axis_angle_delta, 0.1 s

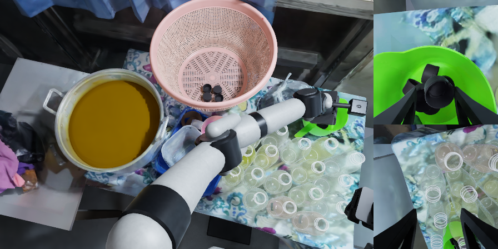R 179 -228 274, -7 4 -100, 24 97 2, 48. L 485 -222 75, 5 -51 -86, -99 5 -9, 43. Camera 122 84 919, 28 16 -95, 21 -97 -10

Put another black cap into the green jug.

right position: 0.0 0.0 0.0; rotation: 0.79 0.54 -0.30 0.1; gripper: 4.9
left position: 0.0 0.0 0.0; rotation: 0.18 -0.21 -0.96 0.1; gripper: 4.4
